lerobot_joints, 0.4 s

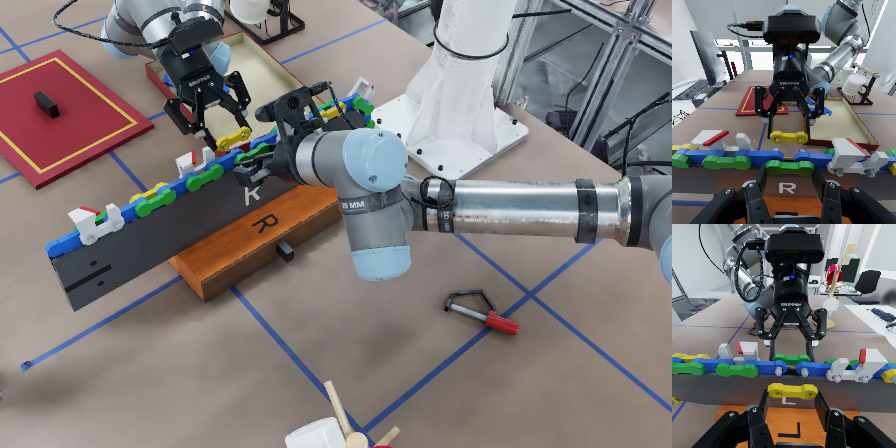R joints 43 -56 73 -4 132 8, 497 -73 185, 0 82 -58, 100 0 0, 64. L joints -40 -132 -71 -170 -126 -8, 496 -5 189, 2 -81 -59, -100 -3 1, 64. Camera 936 621 904, -47 -46 -75, -75 66 7
{"right_j1.pos": 43.1, "right_j2.pos": -56.3, "right_j3.pos": 72.9, "right_j4.pos": -3.7, "right_j5.pos": 131.6, "right_j6.pos": 8.4, "right_grip.pos": 73, "left_j1.pos": -39.7, "left_j2.pos": -131.5, "left_j3.pos": -71.2, "left_j4.pos": -169.8, "left_j5.pos": -126.2, "left_j6.pos": -8.4, "left_grip.pos": 73}

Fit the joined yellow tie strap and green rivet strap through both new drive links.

{"right_j1.pos": 43.1, "right_j2.pos": -56.3, "right_j3.pos": 72.9, "right_j4.pos": -3.7, "right_j5.pos": 131.6, "right_j6.pos": 8.4, "right_grip.pos": 26, "left_j1.pos": -39.5, "left_j2.pos": -132.0, "left_j3.pos": -70.9, "left_j4.pos": -169.6, "left_j5.pos": -125.9, "left_j6.pos": -8.4, "left_grip.pos": 27}
